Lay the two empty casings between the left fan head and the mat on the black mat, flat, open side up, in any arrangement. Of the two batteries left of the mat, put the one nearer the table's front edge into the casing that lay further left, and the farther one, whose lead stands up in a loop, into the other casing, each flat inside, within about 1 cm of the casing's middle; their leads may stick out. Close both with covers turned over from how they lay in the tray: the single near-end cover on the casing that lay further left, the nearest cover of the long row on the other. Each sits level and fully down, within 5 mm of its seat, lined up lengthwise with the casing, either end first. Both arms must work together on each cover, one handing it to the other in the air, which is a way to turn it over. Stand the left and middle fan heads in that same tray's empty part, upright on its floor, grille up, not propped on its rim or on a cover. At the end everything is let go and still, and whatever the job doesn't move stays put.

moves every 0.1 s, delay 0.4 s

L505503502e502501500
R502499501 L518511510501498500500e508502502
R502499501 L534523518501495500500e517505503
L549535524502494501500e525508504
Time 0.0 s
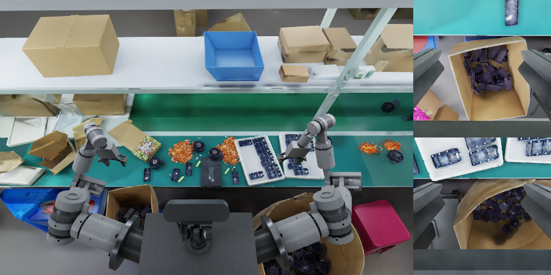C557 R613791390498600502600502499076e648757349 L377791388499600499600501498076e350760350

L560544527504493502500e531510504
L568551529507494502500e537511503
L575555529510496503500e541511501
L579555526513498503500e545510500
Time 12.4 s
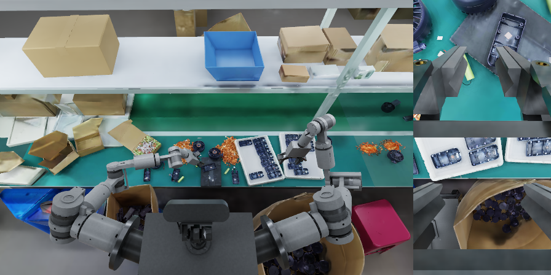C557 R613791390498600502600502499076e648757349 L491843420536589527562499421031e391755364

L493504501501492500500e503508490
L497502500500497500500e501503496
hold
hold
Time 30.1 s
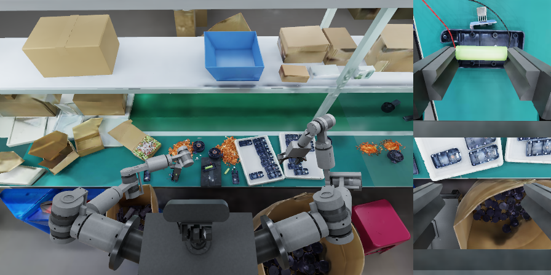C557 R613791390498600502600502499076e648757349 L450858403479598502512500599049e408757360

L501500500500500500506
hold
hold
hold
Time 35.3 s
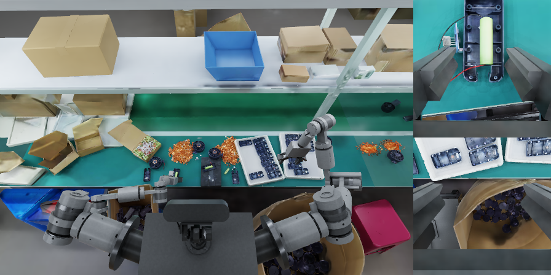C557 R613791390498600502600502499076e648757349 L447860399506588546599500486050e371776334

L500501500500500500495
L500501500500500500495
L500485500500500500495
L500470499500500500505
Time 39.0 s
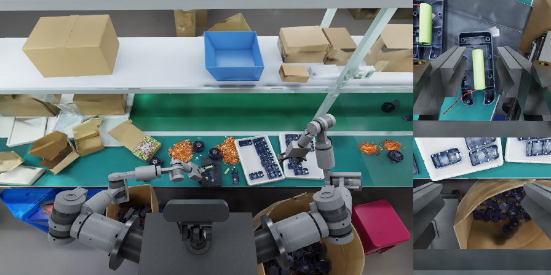C557 R613791390498600502600502499076e648757349 L500852395543589514533499406032e391763356

L486501498501496499500
L491501498
L496505499
L499509500
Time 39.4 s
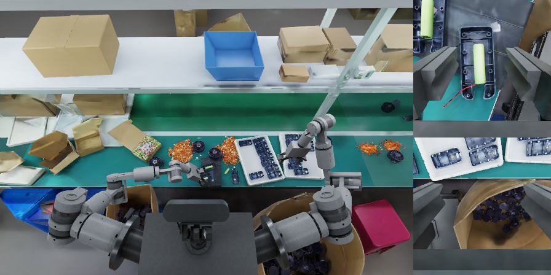C557 R613791390498600502600502499076e648757349 L497851395543589516535499406052e389764355

L500511500
L501512500
L500509500
L500505499
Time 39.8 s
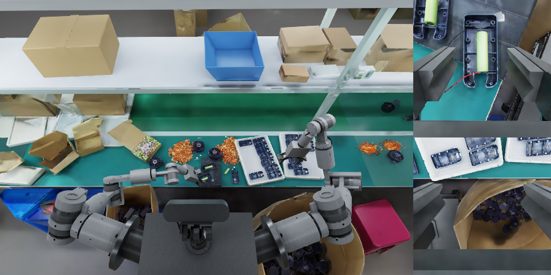C557 R613791390498600502600502499076e648757349 L494853395544588518538500408053e385766353

L500502499500500500495
L500501500500500500495
L500500500500500500489
L500500500500500500489
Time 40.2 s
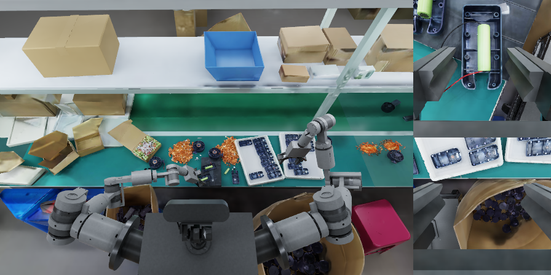C557 R613791390498600502600502499076e648757349 L494857395544588518538500408053e386767352

L500500500500500500489
L500500500500500500489
L500500500500500500495
L500500500500500500495
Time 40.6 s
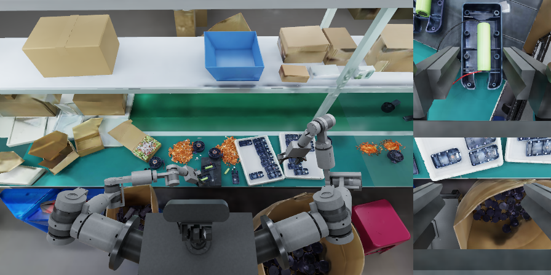C557 R613791390498600502600502499076e648757349 L494857395544588518538500408044e386767352

L502493500500500500495
L504485500500500500505
L505489501
L506496502500501500500
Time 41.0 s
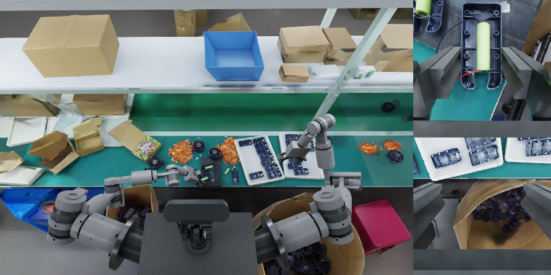C557 R613791390498600502600502499076e648757349 L494857395544588518538500408042e386767352

L506499501499502500500
L505498501
L505498501500501500500
L505499501
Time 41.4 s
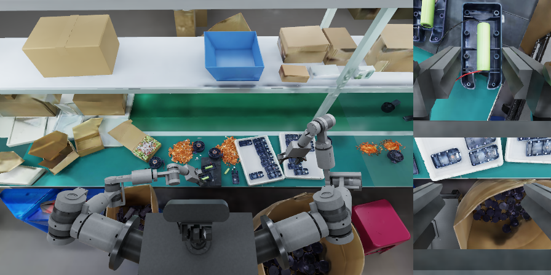C557 R613791390498600502600502499076e648757349 L496853395544588518538500407043e387766353

L504499501500501500500
L503499501
L503499501500501500500
L503499500
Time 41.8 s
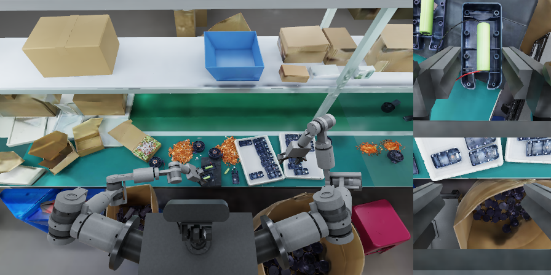C557 R613791390498600502600502499076e648757349 L498853395544588516536499407043e389765354

L503499500
L503500500500501500500
L503499501
L502500501
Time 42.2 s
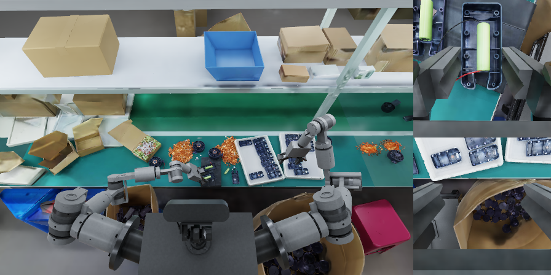C557 R613791390498600502600502499076e648757349 L499852396544588516535499406043e390764355

L502500500
L502499500500501500500
L502499501
L503499501
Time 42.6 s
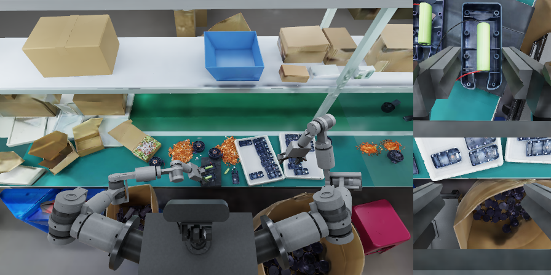C557 R613791390498600502600502499076e648757349 L500852396544588515534499406043e391764355

L503499500500501500500
L502499500
L502500500
hold
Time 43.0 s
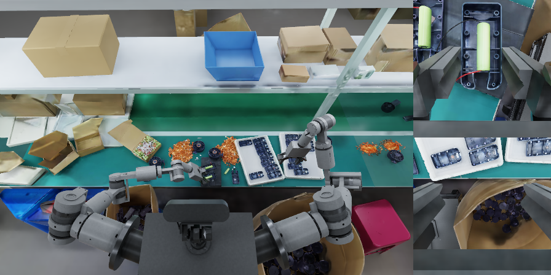C557 R613791390498600502600502499076e648757349 L501852396544588515533499406043e392763356

hold
hold
hold
L501504500
